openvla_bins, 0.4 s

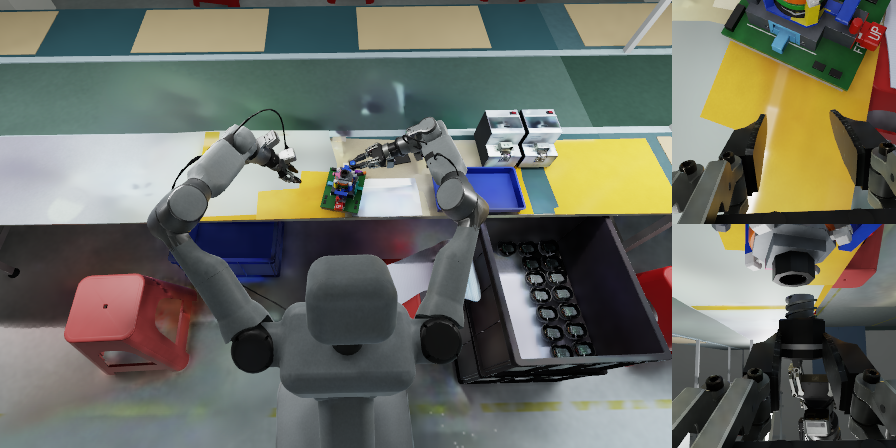R 65 -220 1342, -88 27 40, 5 87 -49, 28. L -141 -173 1343, 48 26 84, 32 84 -44, 41. Camera 1257, 0 -47 -88

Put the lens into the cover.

112 129 133 130 113 135 36 128 128 128 128 128 128 104
